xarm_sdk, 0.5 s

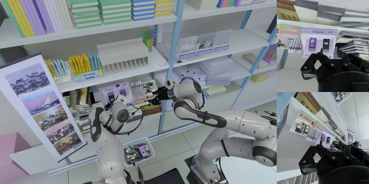R 385 -87 184, 60 48 -64, -69 72 -11, 72. L 494 157 124, 83 -2 -56, -3 100 -8, 65. Camera -306 287 1011, 66 -27 -70, -38 -93 0
right.set_servo_cartesian([385.3, -86.9, 184.5, -170.3, 49.8, -128.8])
right.set_gripper_position(688)
left.set_servo_cartesian([494.1, 156.8, 123.9, -172.1, 55.5, -172.1])
left.set_gripper_position(620)

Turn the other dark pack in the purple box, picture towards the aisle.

right.set_servo_cartesian([384.4, -88.5, 185.2, -170.8, 50.1, -129.3])
left.set_servo_cartesian([544.1, 150.4, 109.8, -179.6, 56.1, -176.4])
left.set_gripper_position(617)
